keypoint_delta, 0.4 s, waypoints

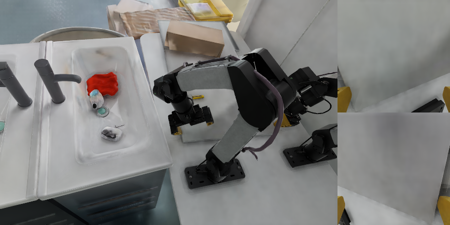R 468 618 435, -47 88 -6, 88 48 8, 94. L 159 618 386, 44 90 1, 89 -44 13, 94. Camera 663, 9 81 58, 99 -11 0

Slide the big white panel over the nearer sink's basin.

R509505513497493479494498471 L489505506496504505493501516
